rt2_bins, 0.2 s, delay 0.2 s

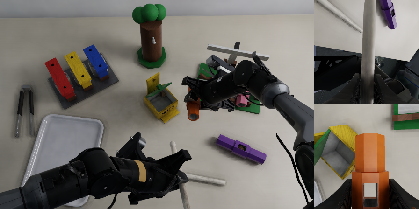R 349 -107 105, 13 46 -88, -28 -83 -48, 38. L 109 -45 216, 7 -65 -76, 44 -66 61, 14. Camera -2 1 856, 41 0 -91, 0 -100 0

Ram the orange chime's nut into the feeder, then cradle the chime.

0 140 111 124 105 119 127 183 128 128 128 128 128 128 255
